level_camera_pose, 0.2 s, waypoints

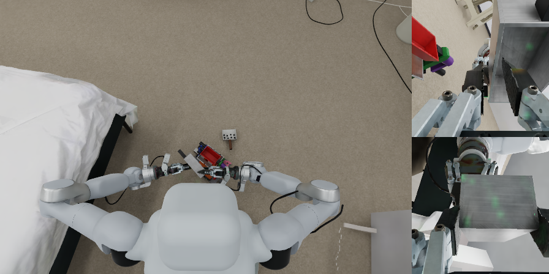R -33 1173 254, -99 -15 3, 13 -90 -41, 56. L -60 1184 284, 98 4 21, 13 -90 -41, 21. Camera 1495, 0 94 34, 100 0 0
R492793314401485503513410459056 L485796321598504521513410459021

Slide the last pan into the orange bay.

R492793314401485503513410459043 L485796321598504521513410459000
